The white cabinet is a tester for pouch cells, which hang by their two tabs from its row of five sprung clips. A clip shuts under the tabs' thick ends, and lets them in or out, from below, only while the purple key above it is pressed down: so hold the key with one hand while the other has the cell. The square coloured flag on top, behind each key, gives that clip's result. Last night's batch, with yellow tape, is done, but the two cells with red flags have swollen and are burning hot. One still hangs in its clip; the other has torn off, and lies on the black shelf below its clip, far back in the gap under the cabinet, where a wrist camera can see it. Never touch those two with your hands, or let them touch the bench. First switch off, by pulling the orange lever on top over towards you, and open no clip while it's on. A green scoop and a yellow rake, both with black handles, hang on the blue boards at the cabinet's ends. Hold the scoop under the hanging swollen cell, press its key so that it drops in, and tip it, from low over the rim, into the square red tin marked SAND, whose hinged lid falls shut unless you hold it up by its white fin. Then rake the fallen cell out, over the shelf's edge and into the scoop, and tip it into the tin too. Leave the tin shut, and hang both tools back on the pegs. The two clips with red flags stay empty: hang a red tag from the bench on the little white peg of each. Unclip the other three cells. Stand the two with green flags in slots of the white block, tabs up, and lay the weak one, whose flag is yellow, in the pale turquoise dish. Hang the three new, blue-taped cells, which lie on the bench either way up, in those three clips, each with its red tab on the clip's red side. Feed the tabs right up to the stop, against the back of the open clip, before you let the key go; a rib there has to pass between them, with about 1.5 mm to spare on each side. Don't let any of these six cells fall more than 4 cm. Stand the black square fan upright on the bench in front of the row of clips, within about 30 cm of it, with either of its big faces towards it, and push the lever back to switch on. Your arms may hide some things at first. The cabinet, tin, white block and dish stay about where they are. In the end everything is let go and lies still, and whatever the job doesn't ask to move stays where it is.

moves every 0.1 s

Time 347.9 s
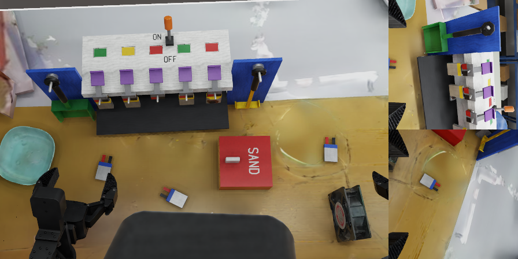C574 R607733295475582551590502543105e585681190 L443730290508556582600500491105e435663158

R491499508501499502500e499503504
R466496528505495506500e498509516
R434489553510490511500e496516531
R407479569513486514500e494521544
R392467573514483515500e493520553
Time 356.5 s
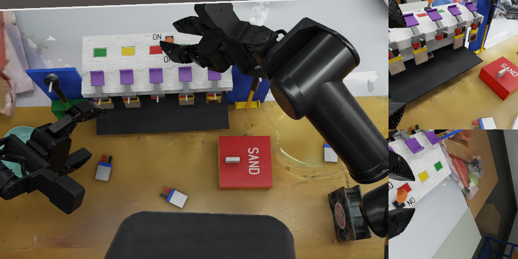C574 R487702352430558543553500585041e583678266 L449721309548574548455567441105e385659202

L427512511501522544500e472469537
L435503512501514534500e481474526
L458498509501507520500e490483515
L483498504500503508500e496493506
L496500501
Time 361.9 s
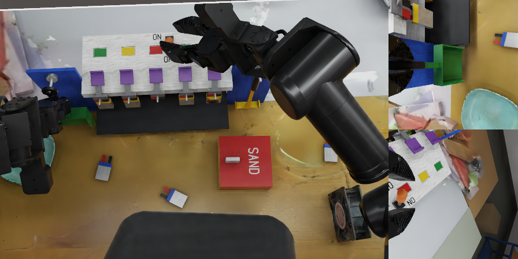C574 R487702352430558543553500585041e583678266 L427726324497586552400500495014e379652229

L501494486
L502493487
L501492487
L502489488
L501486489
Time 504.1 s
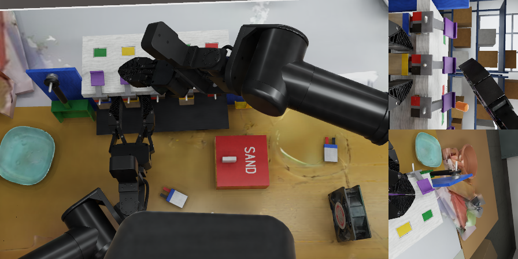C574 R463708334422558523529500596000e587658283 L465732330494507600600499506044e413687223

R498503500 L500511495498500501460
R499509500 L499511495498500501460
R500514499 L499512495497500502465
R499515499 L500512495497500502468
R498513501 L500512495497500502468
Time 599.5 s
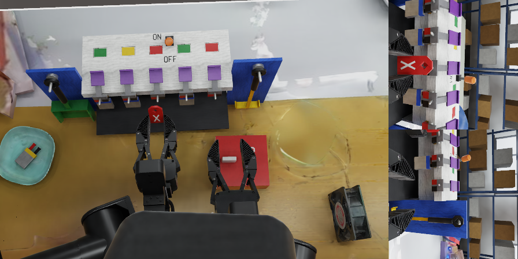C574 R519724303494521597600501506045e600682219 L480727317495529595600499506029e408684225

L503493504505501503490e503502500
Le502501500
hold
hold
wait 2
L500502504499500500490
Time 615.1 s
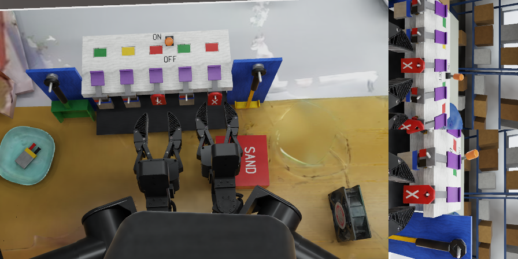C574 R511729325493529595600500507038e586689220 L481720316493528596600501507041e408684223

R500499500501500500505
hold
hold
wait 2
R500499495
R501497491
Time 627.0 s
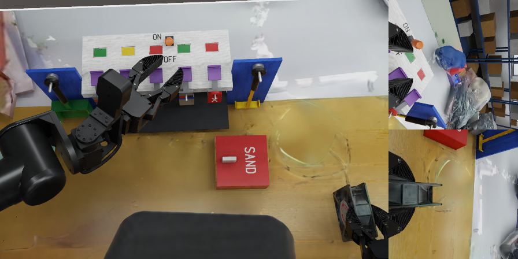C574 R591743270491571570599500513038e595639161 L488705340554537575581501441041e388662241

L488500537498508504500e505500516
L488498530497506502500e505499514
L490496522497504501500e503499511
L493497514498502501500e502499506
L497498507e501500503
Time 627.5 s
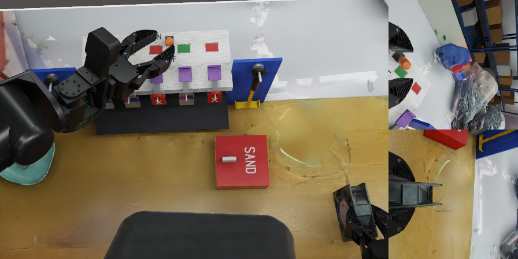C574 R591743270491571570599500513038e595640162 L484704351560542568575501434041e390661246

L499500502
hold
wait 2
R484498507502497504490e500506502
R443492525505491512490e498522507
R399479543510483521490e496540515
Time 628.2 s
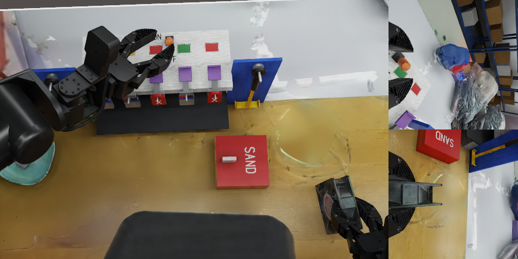C574 R577741276477566572597510521038e595644163 L484704351560542568575501434041e390661246

R375462549513478526490e496549522
R385454541513479523490e496545524
R423464524509485515490e497530519
R467483510504493506490e499514509
R493498501
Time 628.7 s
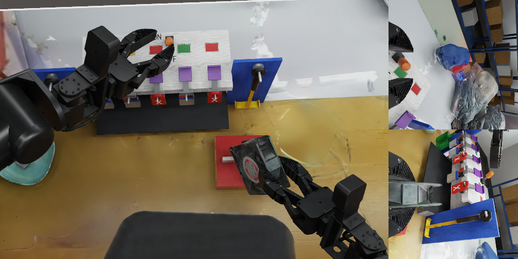C574 R539726291445544571583529547038e593660171 L484704351560542568575501434041e390661246

R499502499
hold
hold
R496502499500498500490e500502502
R485503500500495501490e499508506
R470505501501491501490e498517513
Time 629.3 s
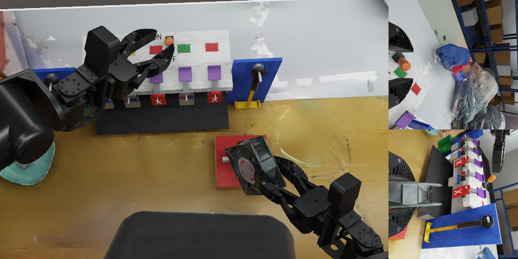C574 R535727292441543568581529551038e593663174 L484704351560542568575501434041e390661246

R455506502502486502490e497525521
R443507501502482502490e496531529
R436507501503478501490e494534536
R431507498504475499490e493535543
R432507496505474497490e492534548
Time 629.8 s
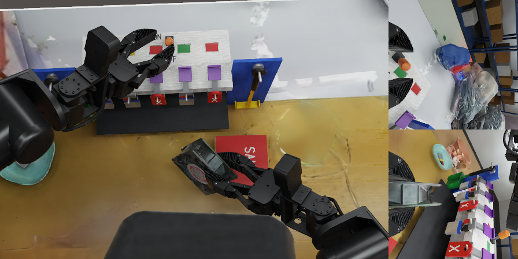C574 R506731292421541545557525578038e591677190 L484704351560542568575501434041e390661246

R436509493505473495490e492530553
R444511493506472493490e492526557
R454514493506472490490e492521559
R466516496507474488490e492515558
R477517499507477486490e492510555
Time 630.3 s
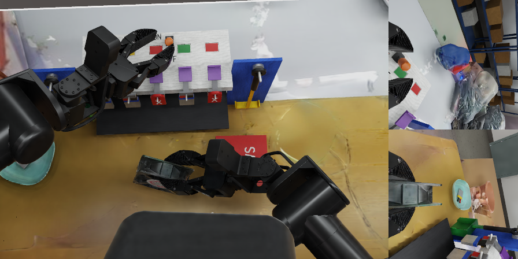C574 R483739289416554509517510598038e588688216 L484704351560542568575501434041e390661246

R487518503507481485490e493505550
R494516506506484486490e494502544
R499514507505487488490e495499537
R502511508504491491490e497498528
R503507506503495494490e499498516
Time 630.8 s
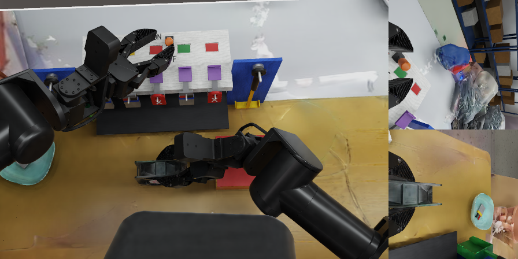C574 R481745291428570496495500600038e587689234 L484704351560542568575501434041e390661246

R502504503501498497490e499499507
R501502500
hold
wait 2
R501507500
R501512500
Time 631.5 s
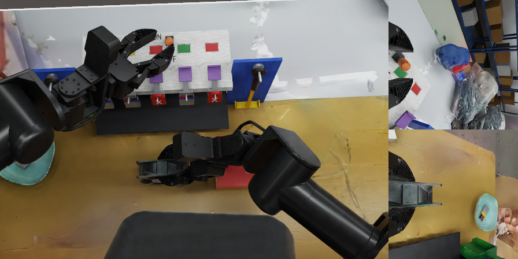C574 R482748292430571496493500600038e586688236 L484704351560542568575501434041e390661246

R500512500
R499509499
R499507499
R499507499
R499504499
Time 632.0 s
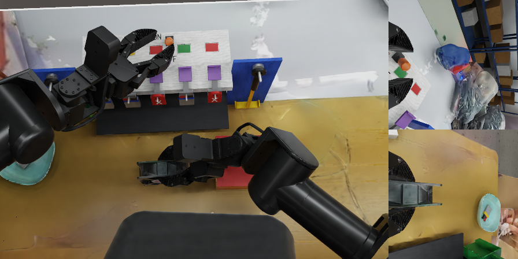C574 R482751292429571496493499600038e586689236 L484704351560542568575501434041e390661246

R500504498
R501504498
R501504499
R501504499499501499528
R502504498499501499528
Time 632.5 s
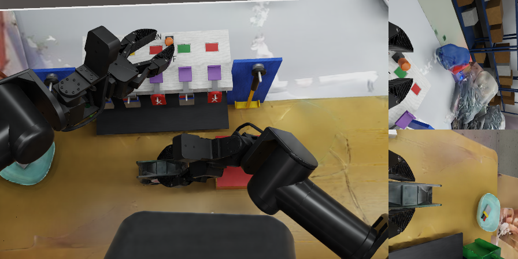C574 R481751292429570496493500600048e586689236 L484704351560542568575501434041e390661246

R502504498499500499523
R502503498500500499510
R502503499
R502504499
R503504499
R503504499
R503504499
R503504499
R503498499
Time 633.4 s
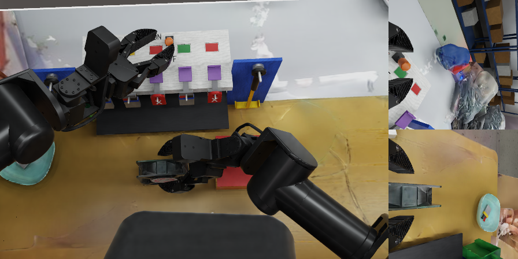C574 R482751292429571496493500600064e586689236 L484704351560542568575501434041e390661246

R502492499
R500489500
R501488501
R502486501
R501487502
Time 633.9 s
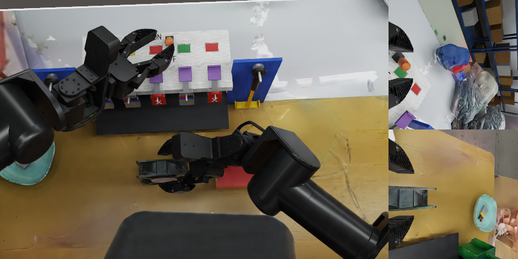C574 R482745291430571495493500600064e587688236 L484704351560542568575501434041e390661246

R501487502
R501487502
R501488502
R501494502
R501498502
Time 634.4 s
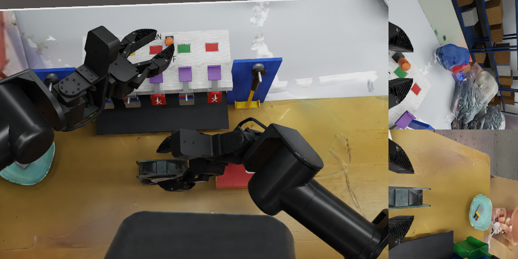C574 R482740291430571495493500600064e587688236 L484704351560542568575501434041e390661246

R501500502
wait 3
R504496501 L499500501500509500500
R507493501 L499500501500517500500
R508490501 L493499506501518500500
R508491500 L495499506501518500500
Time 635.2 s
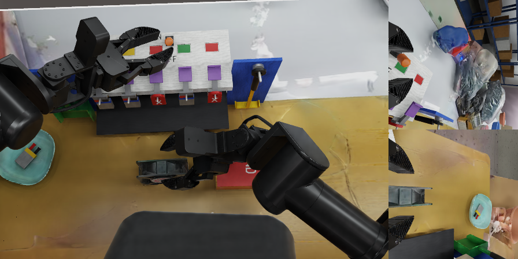C574 R484737292430571496493500600064e589687237 L485705350575542552557500418041e390659249

R506490500499500500540 L497503507500513501500
R504489500499500500540 L500504508500509501500
R501487501500500501532 L505507506501505500500
R500487501501501501515 L507509507
R501488500 L509511505
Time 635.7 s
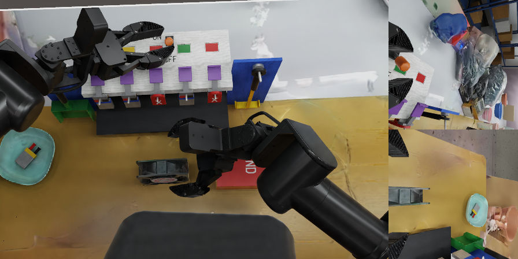C574 R485732292429571496494500600106e590687237 L487708353580542544548500412041e393660254

R501488499 L509511505
R501493500 L505509507
R500497501 L503507508
L499501511
L497497513
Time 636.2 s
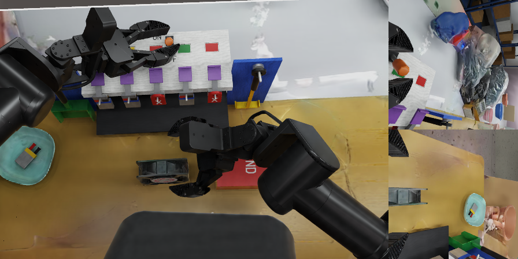C574 R485729292429571496494500600106e590687237 L489711357580542543547500412041e397663257

L495495515
L495495516
L494496518
L493498519
L493500518
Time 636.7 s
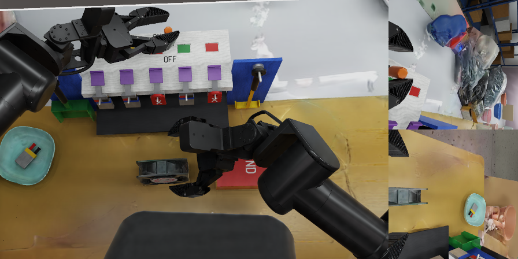C574 R485729292429571496494500600106e590687237 L488710364581541543547500412042e401662261

L493501518
L494502516
L494504515
L495505512
L495505510
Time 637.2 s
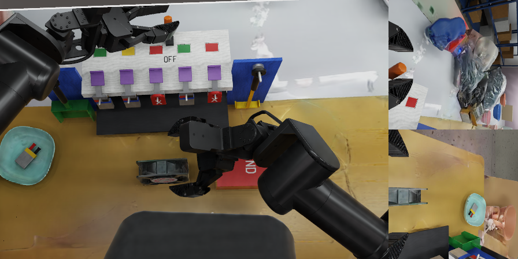C574 R485729292429571496494500600106e590687237 L489710369581541542546500411042e405663265

L494504507
L492503506
L492503505
L492503505
L492503505
L492503505
L495502500
L498500495
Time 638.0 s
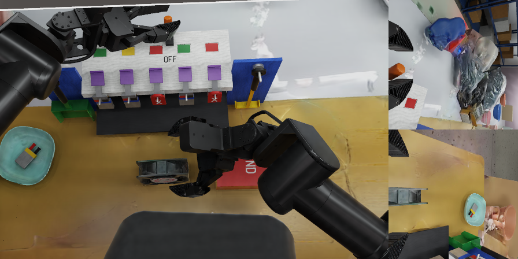C574 R485729292429571496494500600106e590687237 L489711369580541543547500412043e405663265

L497495493
L497490492
L499488495
L498488496
L496488497
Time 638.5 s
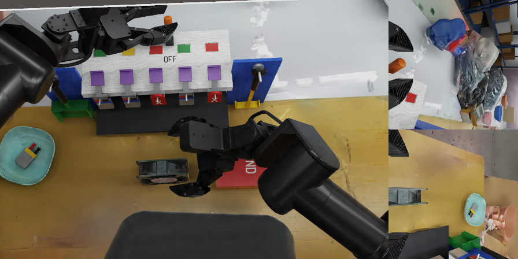C574 R485729292429571496494500600106e590687237 L487707366580542543548500412042e401661263

L495487498
L496487499
L497487499
L498491499
L498492500500500500540
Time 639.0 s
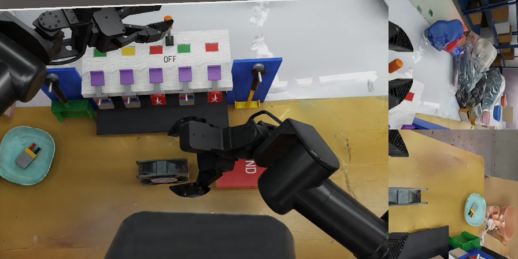C574 R485729292429571496494500600106e590687237 L486703365580542543548500412046e398659262

L498492499500500500540
L498490500501500500540
L498492500501500500536
L498493500500500500525
L498493500500500500515
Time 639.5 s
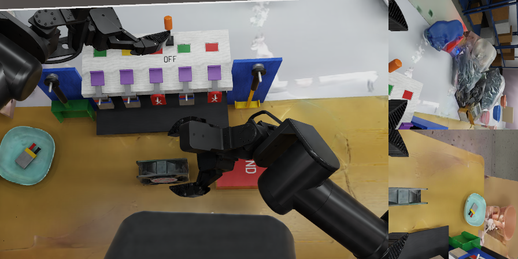C574 R485729292429571496494500600106e590687237 L485700365580542543548500412102e397658262

L499492500501500500506
L499493499
L499494499
L499494500
L499495500
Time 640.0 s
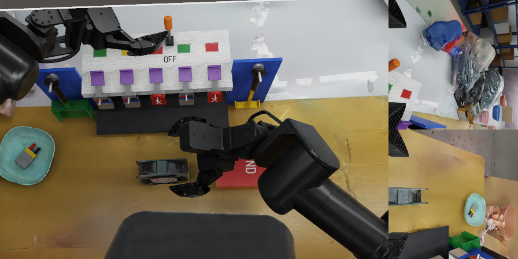C574 R485729292429571496494500600106e590687237 L484698364580542543548500412105e396657261

L499494501
L499495500
L499494500
L498494500
L498493500
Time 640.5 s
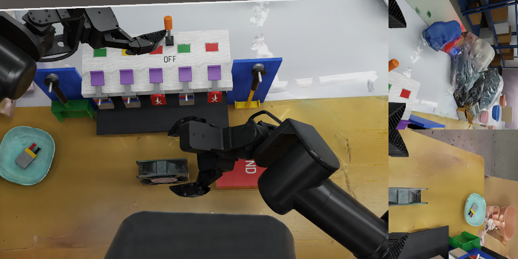C574 R485729292429571496494500600106e590687237 L484696364580542543548500412105e395656261

L499493500
L499494500
L499496500
L499497501
L500497501
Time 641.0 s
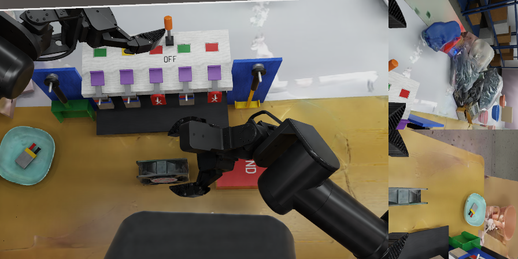C574 R485729292429571496494500600106e590687237 L483695364580542543548500412105e395656261

L500498500
hold
L500498500
hold
hold
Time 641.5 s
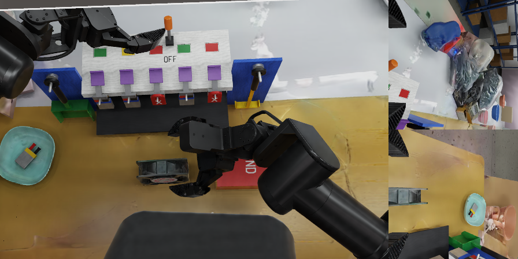C574 R485729292429571496494500600106e590687237 L483695364580542543548500412105e395656261

hold
hold
hold
hold
hold
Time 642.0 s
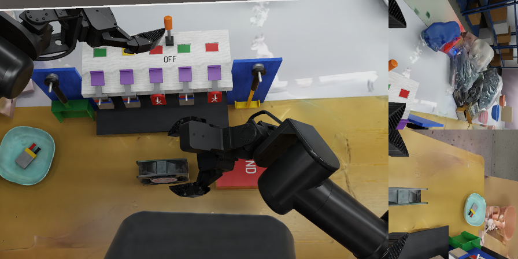C574 R485729292429571496494500600106e590687237 L483695364580542544548500412105e395656261

done
